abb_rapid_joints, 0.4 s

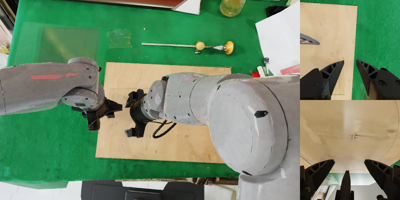R joints -152 97 107 -97 -76 14 -20, 363 59 18, -4 50 -86, -100 -9 -1, 80. L joints -14 -53 38 -104 5 -21 -59, 363 141 17, -5 1 -100, -9 100 1, 43. Camera 190 -35 750, 31 3 -95, 8 -100 0
T_ROB_R: MoveAbsJ [-151.7,96.8,106.6,-97.3,-75.8,14.3,-20.1], vmax, fine, tool0;
T_ROB_R: g_MoveTo 80.2;
T_ROB_L: MoveAbsJ [-14.2,-52.8,37.5,-104.0,5.0,-21.1,-58.8], vmax, fine, tool0;
T_ROB_L: g_MoveTo 43.4;

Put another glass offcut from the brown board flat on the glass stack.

T_ROB_R: MoveAbsJ [-152.0,97.2,106.6,-97.4,-75.6,13.8,-19.6], vmax, fine, tool0;
T_ROB_L: MoveAbsJ [-13.7,-53.8,37.4,-101.3,5.0,-22.7,-58.6], vmax, fine, tool0;
T_ROB_L: g_MoveTo 44.5;
